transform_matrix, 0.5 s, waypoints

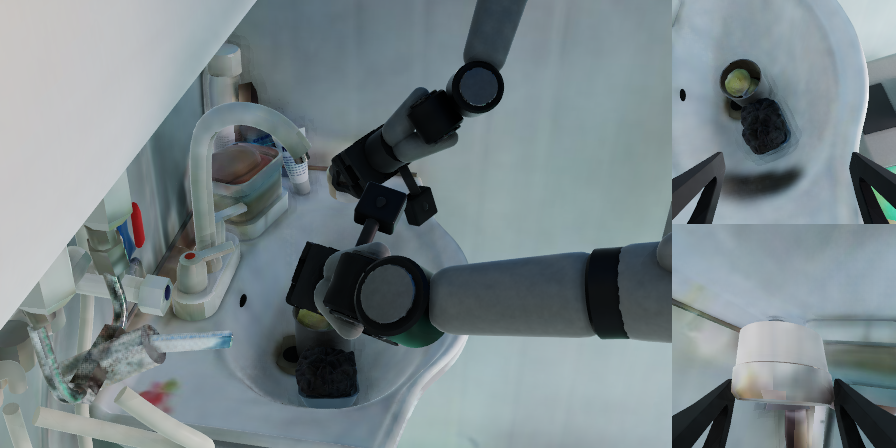R 457 -134 225, 52 -51 -69, 58 80 -15, 61. L 400 204 266, -4 -73 -69, -96 21 -16, 79. Camera 312 909 830, 14 -82 -55, -99 -16 0
right matrix: -0.629 0.581 0.517 0.457 0.323 0.800 -0.506 -0.134 -0.707 -0.151 -0.691 0.225; gripper: 0.061
left matrix: -0.260 -0.965 -0.043 0.400 -0.654 0.209 -0.727 0.204 0.710 -0.160 -0.685 0.266; gripper: 0.079

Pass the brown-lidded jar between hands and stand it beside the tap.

right matrix: -0.676 -0.087 0.732 0.418 -0.207 0.975 -0.075 -0.034 -0.707 -0.202 -0.677 0.260; gripper: 0.049
left matrix: -0.336 -0.933 -0.128 0.371 -0.435 0.274 -0.858 0.229 0.835 -0.233 -0.498 0.284
